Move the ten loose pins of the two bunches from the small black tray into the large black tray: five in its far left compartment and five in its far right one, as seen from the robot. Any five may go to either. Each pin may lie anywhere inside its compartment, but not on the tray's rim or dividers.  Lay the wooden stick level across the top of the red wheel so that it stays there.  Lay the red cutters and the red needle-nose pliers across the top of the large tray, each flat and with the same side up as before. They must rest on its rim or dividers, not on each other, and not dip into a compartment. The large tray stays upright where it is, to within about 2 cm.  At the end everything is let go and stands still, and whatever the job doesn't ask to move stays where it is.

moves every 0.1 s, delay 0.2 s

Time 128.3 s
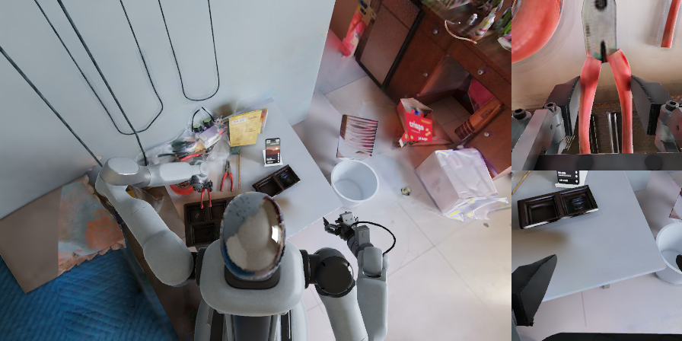C562 R583812367485560578598498520099e578762220 L439858410496599516600503507044e388722361

L505501472500499499490e488508488
L504500468e485509485
L507501458
L508499471499500500490
L506499472
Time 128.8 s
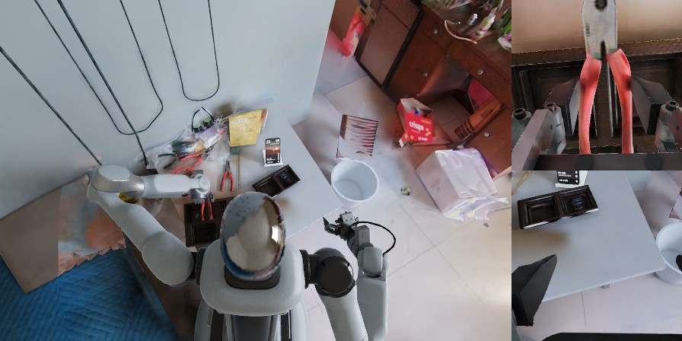C562 R583812367485560578598498520099e578762220 L441858394496599517600503509044e382724355

L505500468500499500490
L505501463499499499490e489511486
L505501470e490511488
L505505480
L504509486
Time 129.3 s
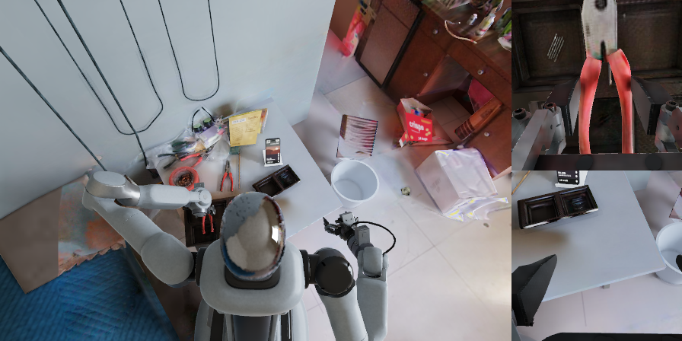C562 R583812367485560578598498520099e578762220 L443858379495599516599503511044e379726351

L502510488499499500490
L503508489
L502506492
L501506493
L502505494
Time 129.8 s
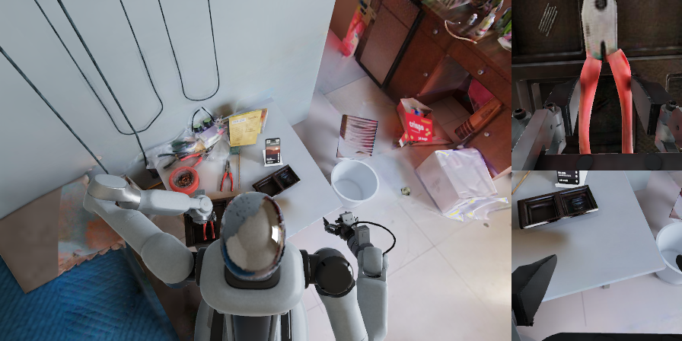C562 R583812367485560578598498520099e578762220 L444862373495599515599503512044e378729351

L502505494
L502505494
L502505494
L502503496
L502501498500500500522
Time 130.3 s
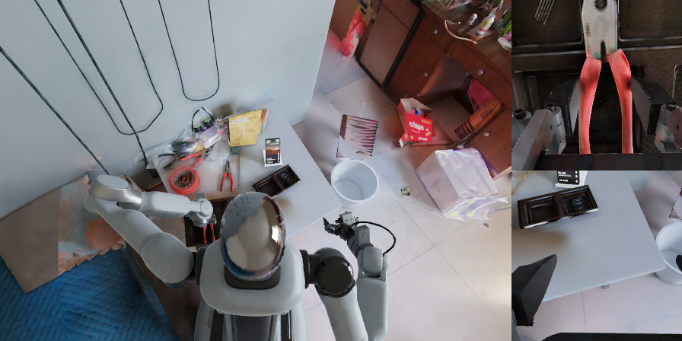C562 R583812367485560578598498520099e578762220 L444864370495599515599503512044e379731351

L502500499500500500522
L501500499500500500519e498503497
L501500499500500500506e498503497
L500500498
hold
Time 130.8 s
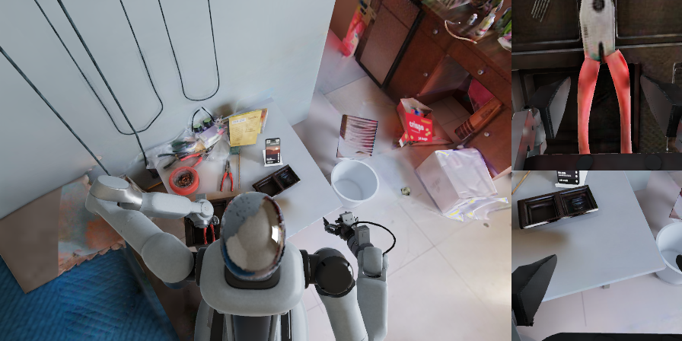C562 R583812367485560578598498520099e578762220 L444865370495599516599503512063e379732351

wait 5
L500489501
L501477502
L507477517502502499500
L511484529502503499500
L509489534502502500500
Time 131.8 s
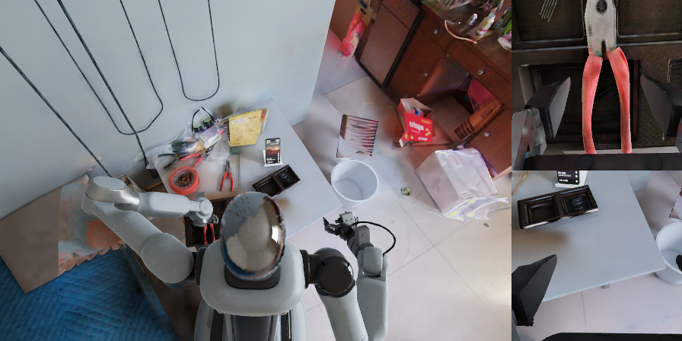C562 R583812367485560578598498520099e578762220 L444860371495599515599503512063e377730349

L508494538503502500500e507505508
L509498538503502500500e508509508
L508501537502501500500
L509500538502502500500
L509500539
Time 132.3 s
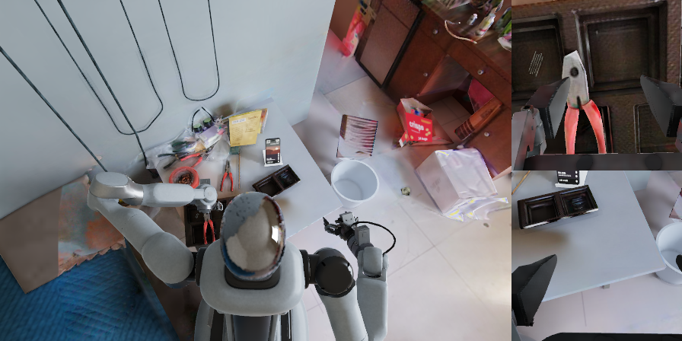C562 R583812367485560578598498520099e578762220 L450856386497598519600502507063e381730353

L509499539502501500500
L508499540503502500500e512508510
L508499540503502500500e512510509
L509501538502501500500
L509500538502501500500
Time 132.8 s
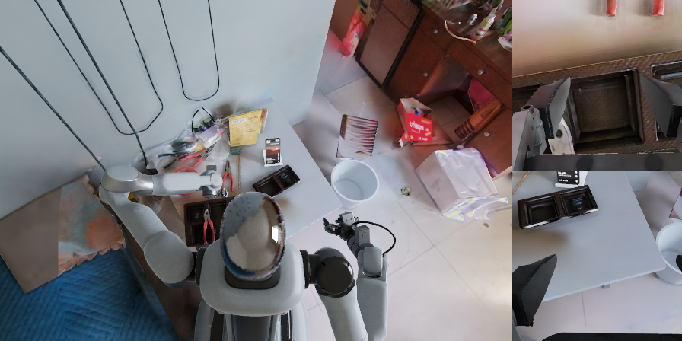C562 R583812367485560578598498520099e578762220 L455856404498598522600502502063e388731360

L509500539502502500500
L508500538502502500500
L508499539503501500500e515511509
L507499538503501500500e515512508
L507501532
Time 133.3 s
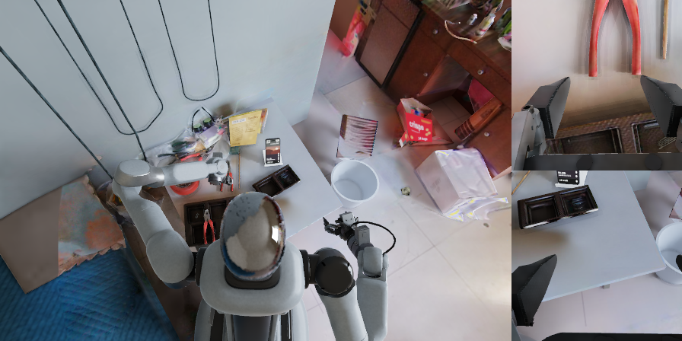C562 R583812367485560578598498520099e578762220 L460856422499597525600502498063e396733366

L505500524501500500500
L503503519
L503507515501501500500
L503508514
L502506511
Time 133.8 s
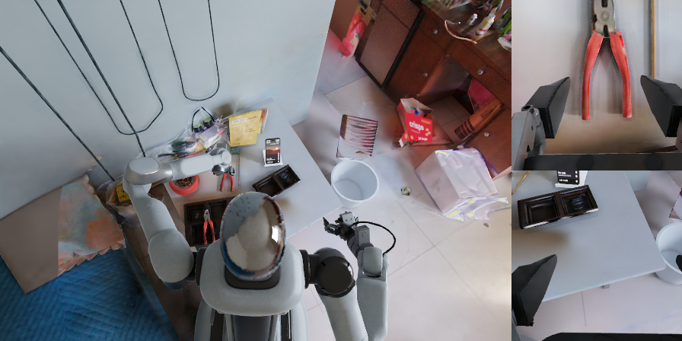C562 R583812367485560578598498520099e578762220 L463857435499596527600502496063e402737370

L501505509
L501504508
L502504507
L502503506
L502503506e508496505
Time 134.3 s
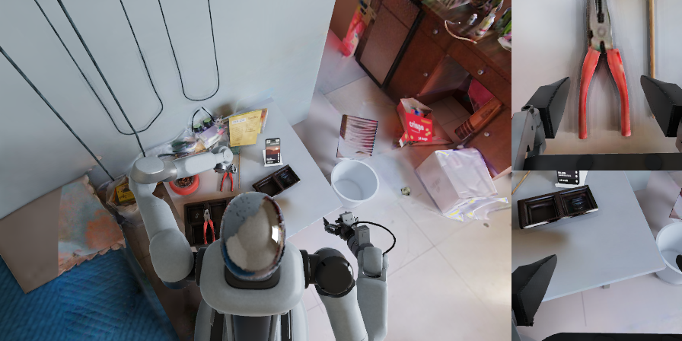C562 R583812367485560578598498520099e578762220 L464859439499596527600502495063e406739371

L502503506501501500500e508495505
L500501506
L499499504
L500499503
L501499502
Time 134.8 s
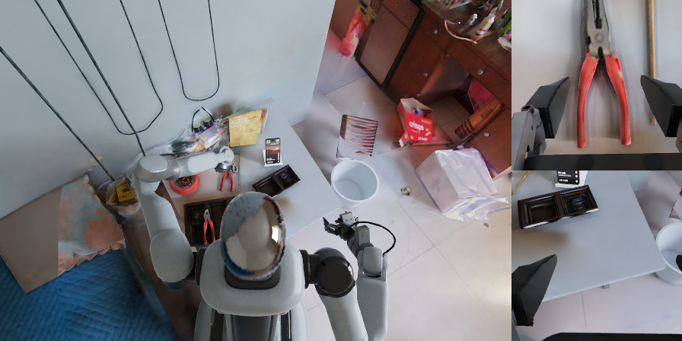C562 R583812367485560578598498520099e578762220 L465861440499596528600503494063e408738373

L501499502
L501499502
L501499502
L501499502
L501499502
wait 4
L499508499500499500500
L498516498500498500500
L497523496
